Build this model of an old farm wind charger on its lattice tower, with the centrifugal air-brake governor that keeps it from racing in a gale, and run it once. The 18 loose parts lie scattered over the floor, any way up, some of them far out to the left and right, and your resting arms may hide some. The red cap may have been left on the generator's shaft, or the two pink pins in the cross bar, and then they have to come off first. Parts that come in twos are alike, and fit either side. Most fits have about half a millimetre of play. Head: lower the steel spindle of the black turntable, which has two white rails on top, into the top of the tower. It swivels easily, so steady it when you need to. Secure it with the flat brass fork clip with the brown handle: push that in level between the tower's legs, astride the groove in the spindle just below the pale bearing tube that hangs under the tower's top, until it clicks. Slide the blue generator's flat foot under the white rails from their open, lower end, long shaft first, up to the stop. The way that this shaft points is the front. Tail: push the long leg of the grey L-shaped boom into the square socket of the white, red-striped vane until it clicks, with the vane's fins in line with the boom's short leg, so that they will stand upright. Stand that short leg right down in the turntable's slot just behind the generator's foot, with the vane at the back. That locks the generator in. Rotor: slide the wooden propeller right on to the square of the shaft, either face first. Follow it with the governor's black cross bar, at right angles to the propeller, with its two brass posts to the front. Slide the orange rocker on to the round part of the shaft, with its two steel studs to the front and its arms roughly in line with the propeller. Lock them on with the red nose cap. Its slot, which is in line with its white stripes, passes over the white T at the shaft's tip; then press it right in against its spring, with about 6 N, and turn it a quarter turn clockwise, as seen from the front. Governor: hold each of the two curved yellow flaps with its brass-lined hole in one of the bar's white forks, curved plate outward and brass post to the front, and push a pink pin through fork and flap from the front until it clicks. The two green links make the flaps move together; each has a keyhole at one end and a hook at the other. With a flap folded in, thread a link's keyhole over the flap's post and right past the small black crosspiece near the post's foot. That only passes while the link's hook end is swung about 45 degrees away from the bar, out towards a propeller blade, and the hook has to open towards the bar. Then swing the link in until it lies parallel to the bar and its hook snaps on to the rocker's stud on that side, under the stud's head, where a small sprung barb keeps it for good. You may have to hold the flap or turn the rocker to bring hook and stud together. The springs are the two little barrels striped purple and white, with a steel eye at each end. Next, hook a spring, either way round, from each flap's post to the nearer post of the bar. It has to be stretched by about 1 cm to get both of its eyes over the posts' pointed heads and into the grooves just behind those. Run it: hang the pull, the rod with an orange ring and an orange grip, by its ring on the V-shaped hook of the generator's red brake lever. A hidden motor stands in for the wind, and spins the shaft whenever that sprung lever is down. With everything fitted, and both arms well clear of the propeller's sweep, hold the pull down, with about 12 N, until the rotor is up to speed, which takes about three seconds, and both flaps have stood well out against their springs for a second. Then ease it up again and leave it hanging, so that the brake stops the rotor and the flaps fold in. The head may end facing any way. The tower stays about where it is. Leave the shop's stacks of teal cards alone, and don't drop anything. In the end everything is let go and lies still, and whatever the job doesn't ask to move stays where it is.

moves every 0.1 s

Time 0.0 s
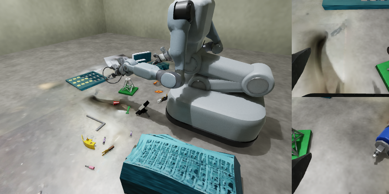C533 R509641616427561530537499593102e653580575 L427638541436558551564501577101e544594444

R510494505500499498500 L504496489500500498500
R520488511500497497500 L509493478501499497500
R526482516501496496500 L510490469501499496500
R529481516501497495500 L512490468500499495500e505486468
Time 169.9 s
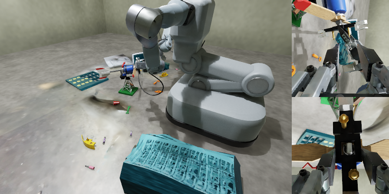C533 R486628579423563506493501400036e565526643 L495605530475535590500407536026e501515398

R492501499
R492501500
R492501500
R492501500
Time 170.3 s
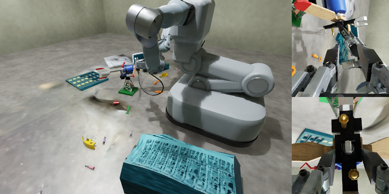C533 R483628579423563505494500400036e564526642 L495605530475535590500407536026e501515398

R492501500
R493500500
R495500500
R500500500
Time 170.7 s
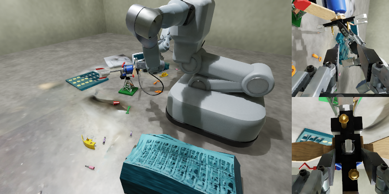C533 R482629578423563505493500400036e563527642 L495605530475535590500407536026e501515398

hold
hold
hold
R499500500500500500514
R499500500500500500510
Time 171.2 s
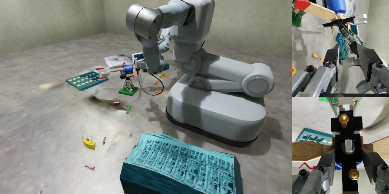C533 R482629579423563505494501400040e563526642 L495605530475535590500407536026e501515398

R500500500500500500508
hold
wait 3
R510492499
R519484498
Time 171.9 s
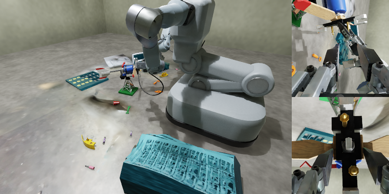C533 R484627579423563506493501400045e565526642 L495605530475535590500407536026e501515398

R528482498498502498500
R533484497497504497500
R526489497497503497500
R520503497494507495540
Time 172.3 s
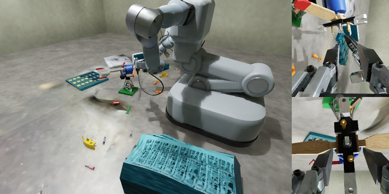C533 R495622578426567507488497401050e570524645 L495605530475535590500407536026e501515398

R519514500492512492540
R518519499491513491540
R516520499491513491527e512519500
R515522501491513491515e514521500
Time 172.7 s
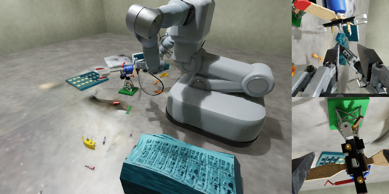C533 R503630577437577511469488406097e573529645 L495605530475535590500407536026e501515398

R515523502490513491506
R513522502491514492500
R513522503491514492500
R514523501491513491500e515518499
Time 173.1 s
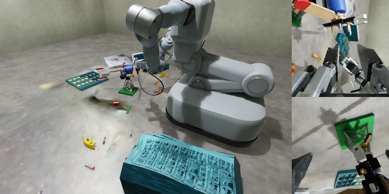C533 R509639577450586510450480416100e577535644 L495605530475535590500407536026e501515398

R513523503491513491500e517519499
R514523502491514491500
R514523503492514491500
R514523502491514491500
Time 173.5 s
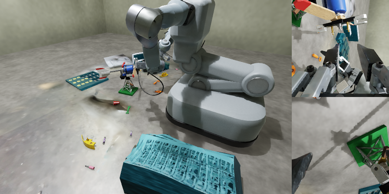C533 R515648577462592507434478428100e581541644 L495605530475535590500407536026e501515398

R514523503491514492500e517515498
R514523504492514492500e518515497
R515524503491514491500
R514523503491513491500
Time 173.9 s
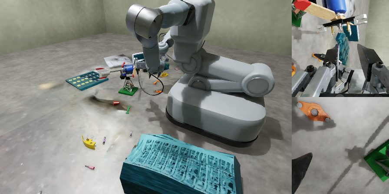C533 R522658576477597499417479448100e588547643 L495605530475535590500407536026e501515398

R514523505492513491500
R514523504492514491500
R514524504491514491500
R515524504491514491500
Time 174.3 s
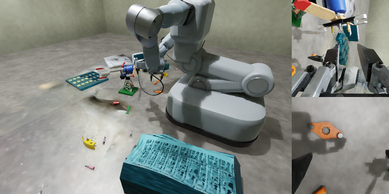C533 R529667576489599489407486467100e591550642 L495605530475535590500407536026e501515398

R514522505493513491500
R508514504496508494500
R506512504496506496500e508508497
R506512501495507496500e508508496
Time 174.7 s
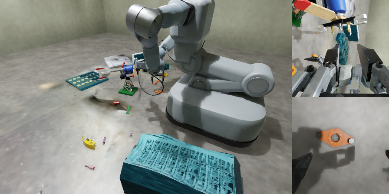C533 R532673576496598482402492480100e594553640 L495605530475535590500407536026e501515398

R508512503496507496500
R505510503497506497500
R504507502498504497500
R504506502498503497500
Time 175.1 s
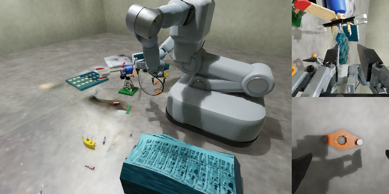C533 R535676576499597478401496487100e596554640 L495605530475535590500407536026e501515398

R503506501497504498500
R504507501498504498500
R505507502498504497500
R503504501498503498500
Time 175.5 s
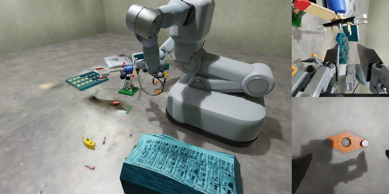C533 R536678576501597474400498492100e597555639 L495605530475535590500407536026e501515398

R500502501
hold
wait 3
R500511498
R501519497
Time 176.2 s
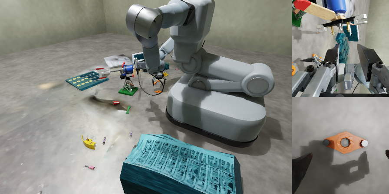C533 R536681576500596473400498493100e596557638 L495605530475535590500407536026e501515398

R503519497
R502515498
R501513498
R501512498
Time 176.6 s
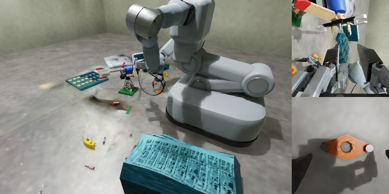C533 R536687575500596473400499493100e595560636 L495605530475535590500407536026e501515398

R502510499
R501508498
R501508498
R501505499
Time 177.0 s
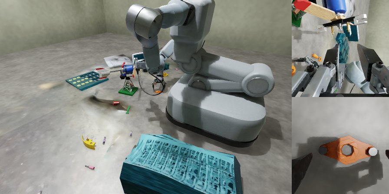C533 R536690574501596473400499493100e594562635 L495605530475535590500407536026e501515398

R501504500
R500505499
R500505498
R501504499
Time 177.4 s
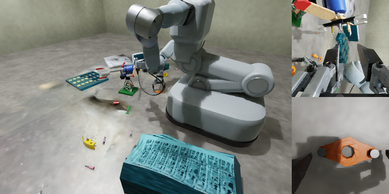C533 R536691574501596473400499493100e593562634 L495605530475535590500407536026e501515398

R501502500501499499460
R501501500501499499460
R499500500500500500460
R499500502500500500460
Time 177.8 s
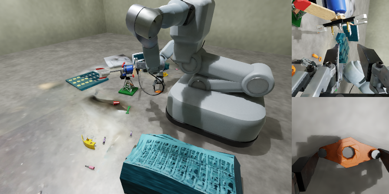C533 R537692573501596474400499492083e593563634 L495605530475535590500407536026e501515398

R500500501500500500460
R500500501500500500460
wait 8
R500487500
R499475499499501501490
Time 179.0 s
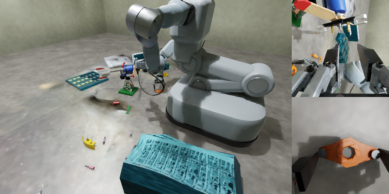C533 R537689574502596474400500493083e594561635 L495605530475535590500407536026e501515398

R491469497495505506490
R487471496492509509490
R488475498491511510490
R488478496490511511490
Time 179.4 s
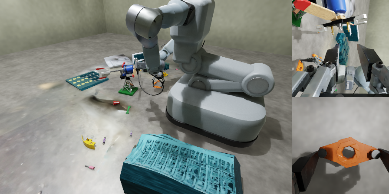C533 R531678574485592464401486507083e604555639 L495605530475535590500407536026e501515398

R489479497490512511490
R490480497491512511490
R489480497491511511490
R489480496490511511490
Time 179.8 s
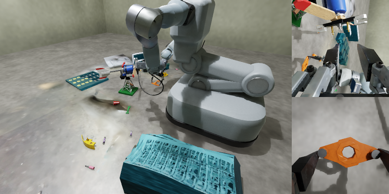C533 R526670574463582457408472527083e615551640 L495605530475535590500407536026e501515398

R489480498491511511490
R490481498491511510490
R490480497490511510490
R490481498490512511490
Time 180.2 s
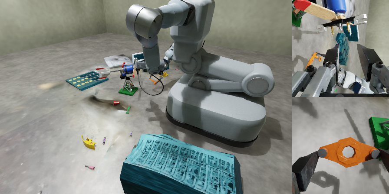C533 R520661574443568455419463546083e622549639 L495605530475535590500407536026e501515398

R490481498491512511490
R491482498491511510490
R490481498491511510490
R489482499491511510490e512508491
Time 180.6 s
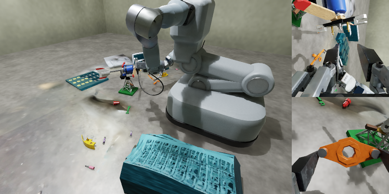C533 R515653574427554458433458562083e626549638 L495605530475535590500407536026e501515398

R490482499490511510490e511511490
R489482499490512511490
R489483498491512511490
R489483497490511510490
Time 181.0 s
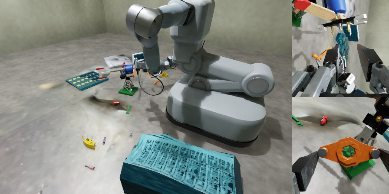C533 R509644575412533467455459579083e630555633 L495605530475535590500407536026e501515398

R489482497490511510490
R488482499491512511490
R489482497491511511490
R489482498490511510490
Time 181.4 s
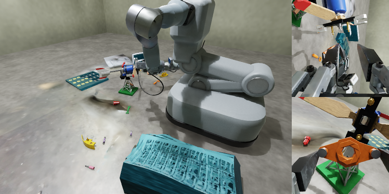C533 R504636575403514480476464590083e630562628 L495605530475535590500407536026e501515398

R488482499490512511490
R488481498491512511490
R487483498491511510490
R486482499490511511490
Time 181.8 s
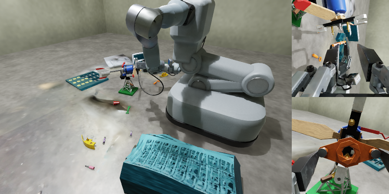C533 R498627576400497496497475597083e628570621 L495605530475535590500407536026e501515398

R487490499494507507490
R489499498498502502490
R491501501
R491499500e499506493
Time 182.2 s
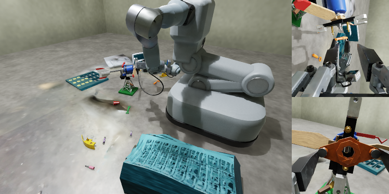C533 R494626576400493500502478598083e626575617 L495605530475535590500407536026e501515398

R491500499e499506493
R492501499499501501490
R493501499
R495499499
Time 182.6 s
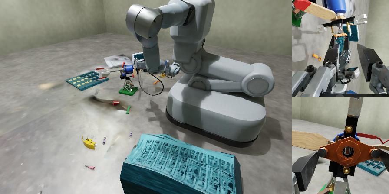C533 R491626576400492501502479598083e626577616 L495605530475535590500407536026e501515398

R497499500
R498499498
R498499498
R499499498
R499499498
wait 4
R501500499499501501490
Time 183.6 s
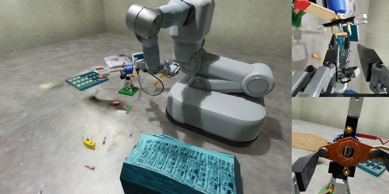C533 R491626576400491501503479598083e625577615 L495605530475535590500407536026e501515398

R501501499499502502490
R502502500
R502502501
R499501501
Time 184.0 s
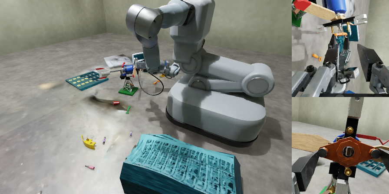C533 R491626576401490502504480598083e625578614 L495605530475535590500407536026e501515398

R497501501
R496501501
R496500502
R497501502
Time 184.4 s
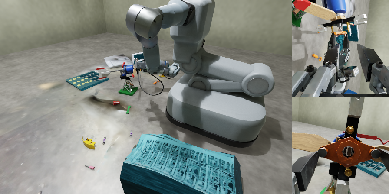C533 R490627576401490502504480598083e624579614 L495605530475535590500407536026e501515398

R497501501
R497501501
R497500501
R498500501
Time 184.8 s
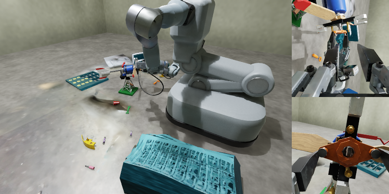C533 R489627576401490502504480598083e624579613 L495605530475535590500407536026e501515398

R498501501
R497501501
R497501501
R495501501
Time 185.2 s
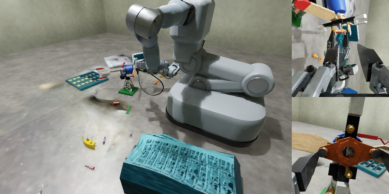C533 R488627576401490502504480598083e623580613 L495605530475535590500407536026e501515398

R493501501
R492501502
R493501502
R493501502
